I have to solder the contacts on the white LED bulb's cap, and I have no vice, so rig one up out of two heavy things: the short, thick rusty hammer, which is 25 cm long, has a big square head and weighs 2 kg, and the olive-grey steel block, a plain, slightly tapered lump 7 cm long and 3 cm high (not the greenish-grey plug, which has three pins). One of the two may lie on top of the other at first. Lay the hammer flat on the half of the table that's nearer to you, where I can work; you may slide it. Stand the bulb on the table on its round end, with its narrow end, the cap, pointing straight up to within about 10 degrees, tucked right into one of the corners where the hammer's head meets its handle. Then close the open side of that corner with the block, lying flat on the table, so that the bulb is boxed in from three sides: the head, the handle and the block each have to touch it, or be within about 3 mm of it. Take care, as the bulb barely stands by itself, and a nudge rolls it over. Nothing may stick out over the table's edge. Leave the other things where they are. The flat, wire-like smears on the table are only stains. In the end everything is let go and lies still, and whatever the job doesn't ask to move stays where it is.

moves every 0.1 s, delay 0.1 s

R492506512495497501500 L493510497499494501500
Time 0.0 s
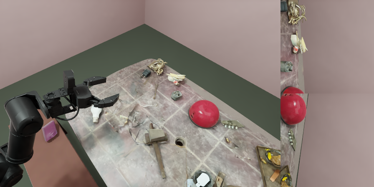C552 R571626254549526583586501449108e480654175 L476629360578526556558500419108e376659277

R483512524489494502500 L485520494497488502500
R472515540483489502500 L475537485494479502489
R465519550479486502500 L466548481492472503489e468488442
R462520556479483500500 L465557475490472504484e462484456
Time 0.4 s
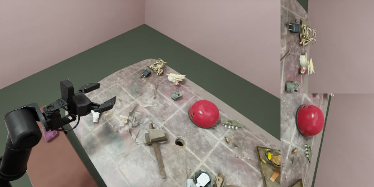C552 R563633265539544581591497458108e489651174 L467638359561530574577498437104e373659266

R477509535486490501500 L480536484494484503488
R478513533483492503500e576441493 L483538482493485503493
R475518540477491503500e589421512 L469542485493475503490e487491485
R461525554469486505500e595407542 L467556477491472504492e489493489
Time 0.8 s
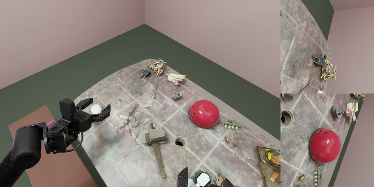C552 R553639281527558577596492473108e508641177 L455654354532539586594496466090e364654254

R452529562463483505500e589396572 L471550480492476504489
R451533564458481505500e574387597 L477545481493479503492
R457533561456481503500e551382613 L483530487495485502493e502503506
R465531559457483500500e521382623 L492520491496492501500e500503510
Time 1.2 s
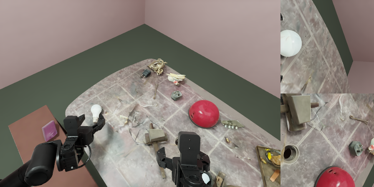C552 R535649301506578562600496496108e527620195 L442672347499548587600499502079e363653251

R473527555461484497500e492392621 L497507498499496501500
R478522551466486496500e465402614 L500503499
R492511537478491494500e461428581 Le492503518
R499504523487495495500e465454550 Le490503521
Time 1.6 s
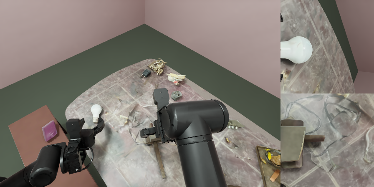C552 R519660321493597525598503518108e526591230 L441675345494551586600500507076e364654253

R507500508494499496500 L502499501
R506500501
R503500499
hold
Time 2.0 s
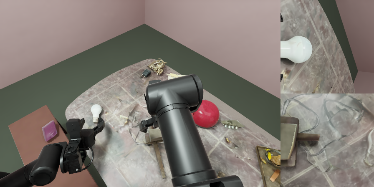C552 R520660325496598517598500521108e518580241 L441675345494550586600500507076e362654257

hold
hold
hold
hold
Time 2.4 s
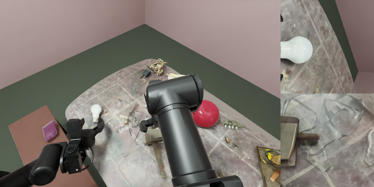C552 R520660325496598517598500521108e518580241 L441675345494550586600500507076e362654258

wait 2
R500509500500499501493
R501518500499499503493
R501529499498500503489
R502534498498500501492
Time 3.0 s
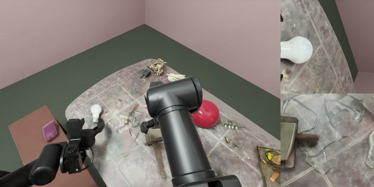C552 R521664325494598516598503521103e518582241 L441675345494550586600500507076e362654258

R497530499499500501495
R498524499
R499516500e499501501
R499511500e499497501
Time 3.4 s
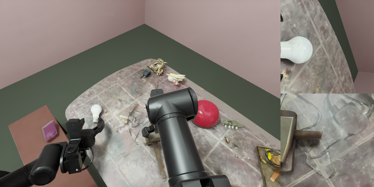C552 R520675324492598515598505521096e517586242 L441675345494550586600500507076e362654258

R503503500500499499460
R501500500500500499460
R500500501500500500460
R499500501500500500460
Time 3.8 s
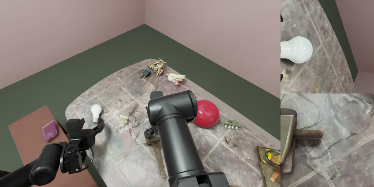C552 R521677324493599515598504521071e517586242 L441675345494550586600500507076e362654258

R499500501500500500460
R499500501500499500460
R499500501500499500460
R499493501
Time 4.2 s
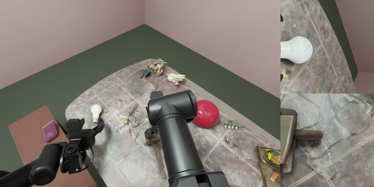C552 R521677324492599515598504521070e517585242 L441675345494550586600500507076e362654258

R499486501
R507482495501496500490
R514481489502491500490
R527490481502487499490
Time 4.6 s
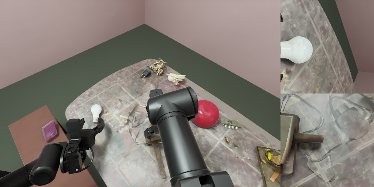C552 R521672323491598515596505526070e519583240 L441675345494550586600500507076e362654258

R532497476502485499490
R524500480501489499490
R523499480500490499490
R524498480501485499490
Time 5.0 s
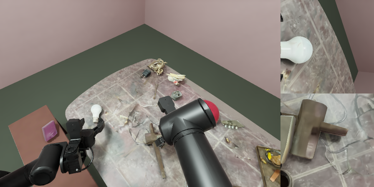C552 R531671315488598515590504543070e528579230 L441675345494550586600500507076e362654258

R524499482501489499490
R525500480501490499490
R524499479501485500490
R522499480501489499490
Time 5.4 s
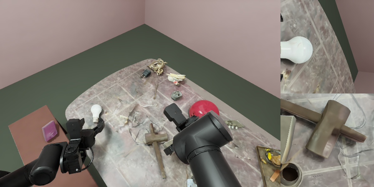C552 R539672308486598514580503560070e532577221 L441675345494550586600500507076e362654258

R523500481501491499490e509504479
R519499483501489500490e508506481
R519500483501491500490
R513500490500495500490
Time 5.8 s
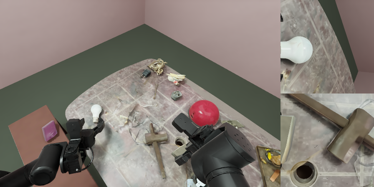C552 R547672301485598513570501572070e536577214 L441675345494550586600500507076e362654258

R511500491500496500490
R511499492500494500490
R512500490500495500490
R511500491500497499490
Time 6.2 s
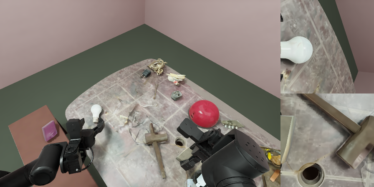C552 R551672298483598513563501577070e537578211 L441675345494550586600500507076e362654258

R508500492500497500490
R507499494500497500490
R506499496
R506499495500498500490
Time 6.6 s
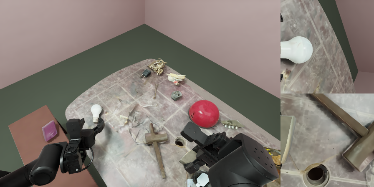C552 R553672296483598512560500580070e537578209 L441675345494550586600500507076e362654258

R506499494500497500490
R507500494
R505500496
R502499498
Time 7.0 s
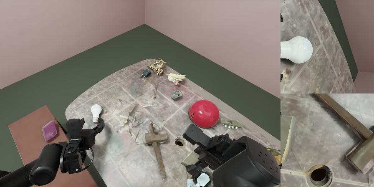C552 R555672294483598512558500581070e537578208 L441675345494550586600500507076e362654258

R502499498
R502499498
R502499498
hold
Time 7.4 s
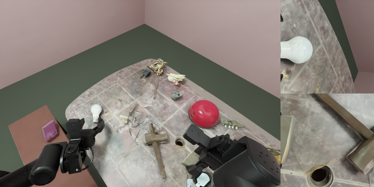C552 R555672294483598512558500581070e537578208 L441675345494550586600500507076e362654258

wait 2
L500505504498500499500
L501511509496501499500
L501518516495501500500
L500522520494500500500e503505520
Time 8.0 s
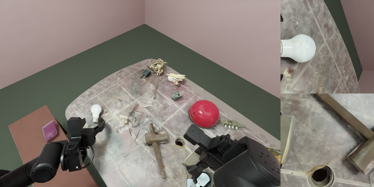C552 R555672294483598512558500581070e537578208 L442679347495554584600499506076e362655259

L499518518497499500500e500504522
L498511515
L499509507
L499506505
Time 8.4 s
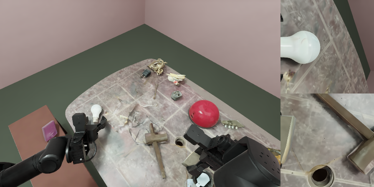C552 R556672294483598512558500581070e537578208 L442686353495557582600500506076e362656265

L499502503500500500460e497500509
L500501502500500500460e497500508
L501500501500500500460
L501500499500500500460
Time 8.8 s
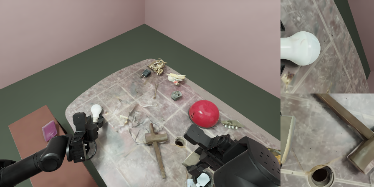C552 R556672294483598512558500581070e537578208 L441687354495557582600500506046e362656267

L500500499500500500460
L500500499500500500460
L500500500500500500460
L500493502
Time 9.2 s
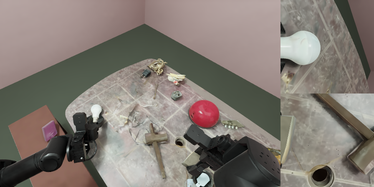C552 R556672294483598512558500581070e537578208 L441687354495557582600500506043e362656268

L500487505
L499479518
L498476528
L497479526
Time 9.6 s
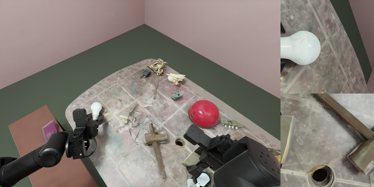C552 R556672294483598512558500581070e537578208 L442682357495558581600500506043e363657270

L498485518
L499493508
L499496504
L499498502
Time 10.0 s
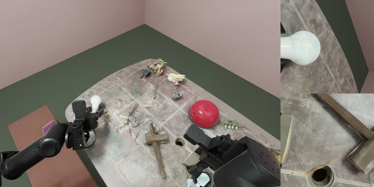C552 R556672294483598512558500581070e537578208 L441678363495558582600500506043e365657274

L499498501
L499498501
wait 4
L512496494498501494490
L524492487496501487490
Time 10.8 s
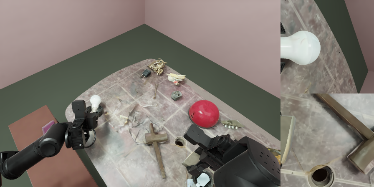C552 R556672294483598512558500581070e537578208 L441677363496558582600498506043e365657273

L542485477493501477490
L555482469490501471490
L561479465490501468490e521503487
L561479465490502468490e518502490
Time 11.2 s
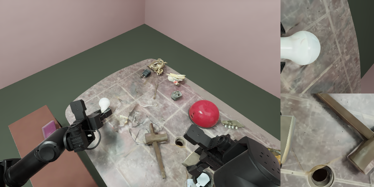C552 R556672294483598512558500581070e537578208 L459671354517564575594466508043e372659267

L561481465490503469490
L560482465490502470490
L556485466479500473490e524504515
L552488467469501476490e531505530
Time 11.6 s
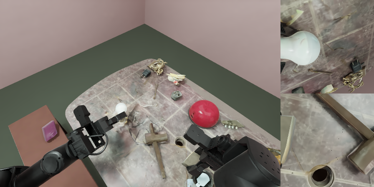C552 R556672294483598512558500581070e537578208 L483663340546562564570430516043e380659264

L551482473468501476490
L550485473468501477490
L549488473466499481490e535497530
L547490474465499485490e536494535
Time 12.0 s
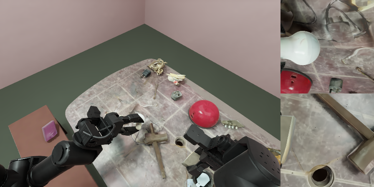C552 R556672294483598512558500581070e537578208 L504659328569565531544428553043e393659274

L546490475464499493490
L543493477462499501490
L545492477461500503490e556469549
L543493479462499503490e547466546
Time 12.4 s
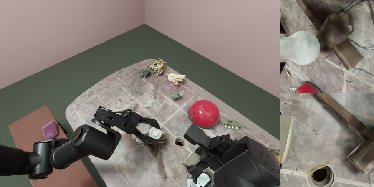C552 R556672294483598512558500581070e537578208 L522657316574567493539466585042e411654289

L531504489473498503490
L520515496482499503490
L509526498490499502490
L501528504
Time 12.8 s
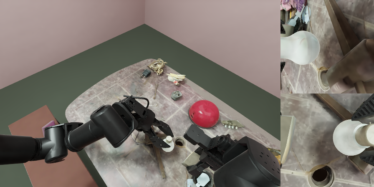C552 R556672294483598512558500581070e537578208 L533660310572562469539500592042e422646300

L498523499e488505504
L498517498e489502510
L498507502
hold
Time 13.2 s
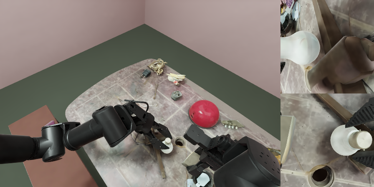C552 R556672294483598512558500581070e537578208 L533668311572562469538502592042e419647301

hold
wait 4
L500503500
L499506501
L497509502
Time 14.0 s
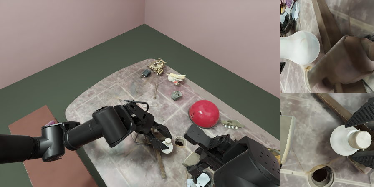C552 R556672294483598512558500581070e537578208 L533668311572562469539501592042e418647302

L495512503499501501490e489500512
L495510503e490499514
L497506505
L499503500
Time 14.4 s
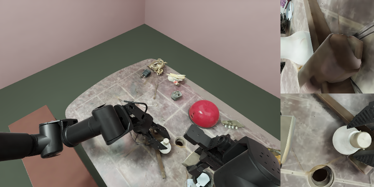C552 R556672294483598512558500581070e537578208 L532672312571562468539502592042e415648304

L499502500
L499502500
L500502500
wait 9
L498501501
L497501502
L498500501
L498500501
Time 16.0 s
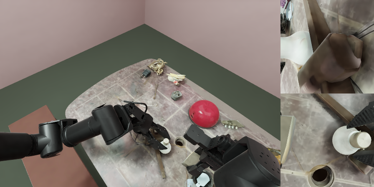C552 R556672294483598512558500581070e537578208 L532672312572562468540502592042e415648304

L498501501
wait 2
L499500501500499500531
L499500501500499500531
L500500500500500500527
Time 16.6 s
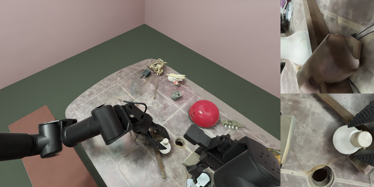C552 R556672294483598512558500581070e537578208 L531672312571562468539502592052e415648304

L502497500500500499512
L502497500
L501498500
L501498500
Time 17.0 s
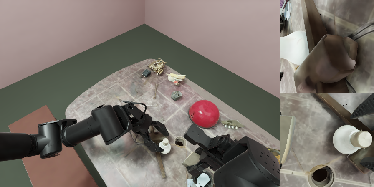C552 R556672294483598512558500581070e537578208 L531673312572562468539502592071e414648305

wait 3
L493494503
L486488506
R497503505500497500490 L472482514
R494505510500494499490 L462477520500501500500
R487511517499490498490 L453480528
